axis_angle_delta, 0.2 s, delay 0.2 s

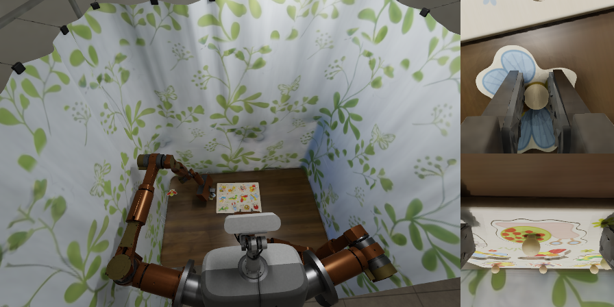R 404 -48 24, 71 -2 -71, 3 100 0, 65. L 530 174 19, -8 -30 -95, -97 24 0, 11. Camera -125 61 1298, 62 -2 -78, -6 -100 -2

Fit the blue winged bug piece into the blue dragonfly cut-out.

right position: -0.2 0.0 -0.2; rotation: -0.01 0.88 -0.47 1.1; gripper: 6.5
left position: 0.0 -0.2 3.1; rotation: 0.30 -0.91 0.29 0.2; gripper: 0.0
